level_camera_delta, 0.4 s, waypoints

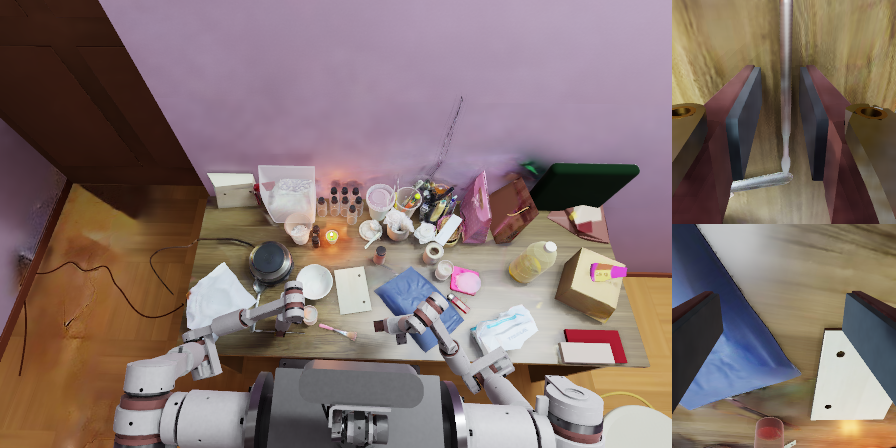R 157 1175 272, -4 97 24, -99 0 -15, 60. L -194 1244 270, -24 96 -12, -6 -14 -99, 19. Camera 1264, -1 89 46, 100 1 0

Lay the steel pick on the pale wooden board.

R500500500500500500501 L503500498499500500498
